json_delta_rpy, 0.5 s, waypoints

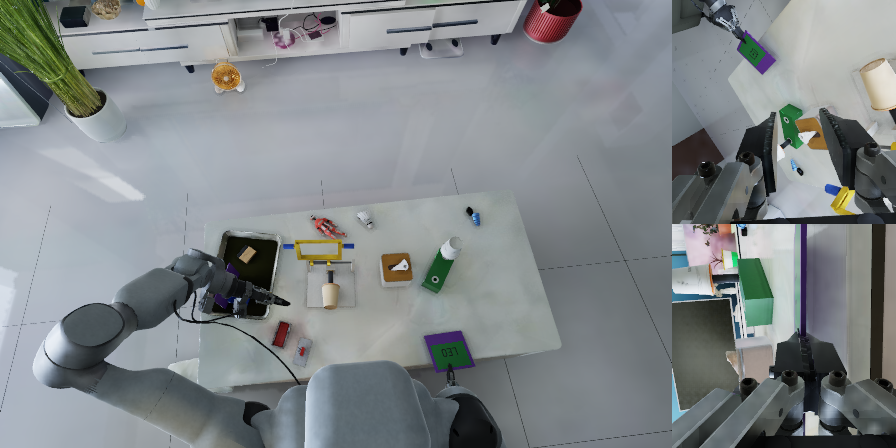R 133 -377 43, 95 -15 -28, -27 5 -96, 3. L 332 174 358, -15 -76 -63, 42 52 -74, 27. Camera 69 29 1474, 42 -2 -91, -7 -100 -1

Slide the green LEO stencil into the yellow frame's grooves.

{"right": {"position": {"x": 5.6, "y": 4.3, "z": 44.2}, "rotation": {"roll": -1.1, "pitch": -0.7, "yaw": 1.5}, "grip": 0.00}, "left": {"position": {"x": 10.5, "y": -19.8, "z": 6.5}, "rotation": {"roll": -3.1, "pitch": -6.4, "yaw": -8.4}}}
